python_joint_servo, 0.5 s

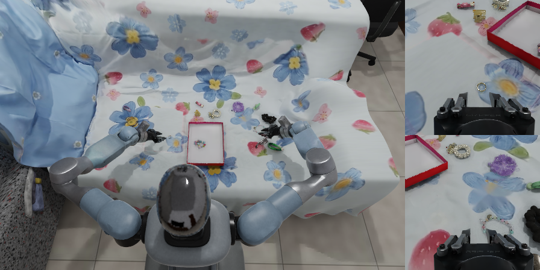R joints 32 37 -103 55 77 1 -43, 623 -388 56, 40 48 -78, 77 -64 0, 29. L joints -16 -34 70 -85 -69 25 14, 592 202 47, 43 -44 -78, -72 -69 -1, 40. Camera -137 -48 1365, 49 1 -87, 1 -100 0
right.servo_j([0.563, 0.640, -1.794, 0.960, 1.341, 0.014, -0.747])
right.gripper.move(0.029)
left.servo_j([-0.287, -0.590, 1.223, -1.476, -1.209, 0.442, 0.247])
left.gripper.move(0.040)

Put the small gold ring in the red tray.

right.gripper.move(0.031)
left.servo_j([-0.256, -0.662, 1.227, -1.417, -1.215, 0.423, 0.228])
